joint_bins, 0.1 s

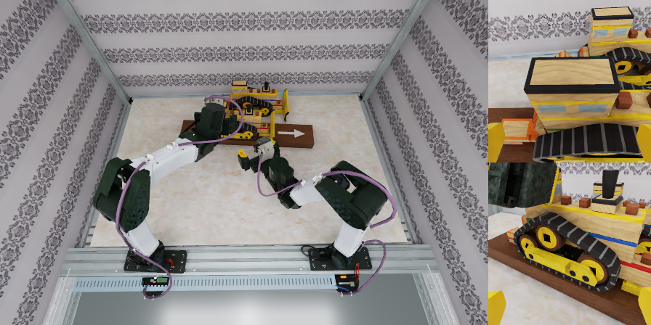R joints 42 105 35 64 16 1, 369 -29 131, 89 45 -10, 45 -89 0, 93. L joints -28 101 71 1 -24 -11, 471 103 183, 89 -5 -46, -8 -100 -4, 92. Camera -102 2 848, 49 1 -87, -1 -100 -1

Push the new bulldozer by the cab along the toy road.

128 128 128 128 128 128 255 128 128 129 126 128 128 255
